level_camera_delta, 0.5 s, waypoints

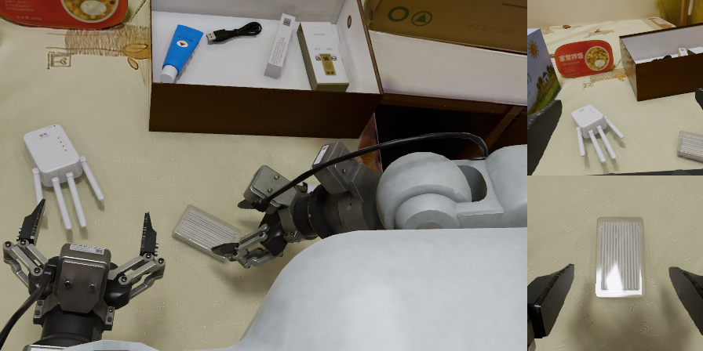R 114 771 391, -52 82 24, 41 0 91, 77. L -49 619 325, 1 25 97, 100 2 -2, 100. Camera 829, 17 84 52, 98 -20 0

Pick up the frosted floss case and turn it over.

R478540512500499500499
